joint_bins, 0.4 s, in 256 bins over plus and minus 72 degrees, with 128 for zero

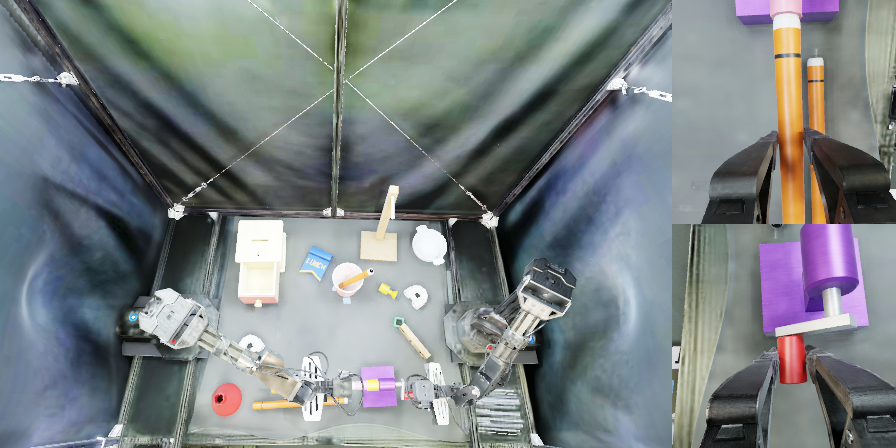R joints 60 -14 56 -59 40 103, -190 -228 86, -4 64 -77, 100 4 -2, 17. L joints -26 16 3 14 52 -37, -174 21 106, 5 -34 -94, -100 -6 -3, 20. Camera -228 11 1225, 45 -1 -89, 2 -100 3

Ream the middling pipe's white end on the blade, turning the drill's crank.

128 127 128 129 128 128 0 129 108 145 124 129 140 0
